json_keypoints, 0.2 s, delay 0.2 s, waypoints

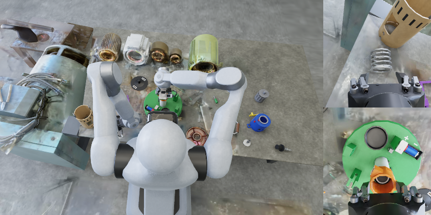R 513 -8 167, 26 0 -97, -2 100 0, 58. L 336 330 62, 23 56 -80, 91 18 38, 64. Camera -170 2 1291, 46 0 -89, 2 -100 1
{"right": {"points": [482.4, -7.8, 283.4, 514.0, -46.6, 167.6, 512.8, 31.3, 167.4]}, "left": {"points": [308.5, 263.3, 157.5, 374.2, 337.5, 77.7, 297.7, 322.4, 45.4]}}

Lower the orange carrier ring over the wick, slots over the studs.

{"right": {"points": [482.1, -7.7, 274.2, 513.0, -26.0, 158.2, 512.4, 11.3, 158.2]}, "left": {"points": [308.6, 263.4, 157.5, 374.6, 337.6, 77.8, 297.3, 322.4, 45.2]}}
